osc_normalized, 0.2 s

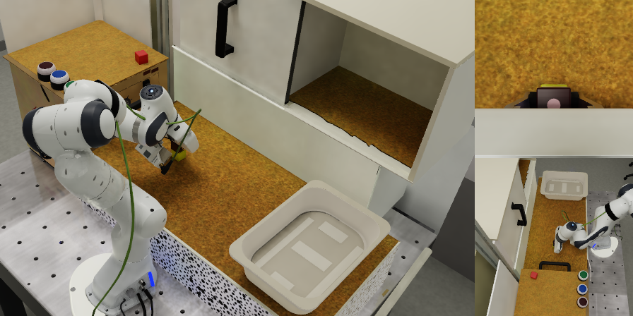R 167 -351 65, 1 -37 -93, -100 0 -1, 35. Camera -886 638 1258, 47 -59 -65, -74 -67 6

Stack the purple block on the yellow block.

[0.003, -0.002, 0.002, 0.000, 0.000, 0.000, 1.00]
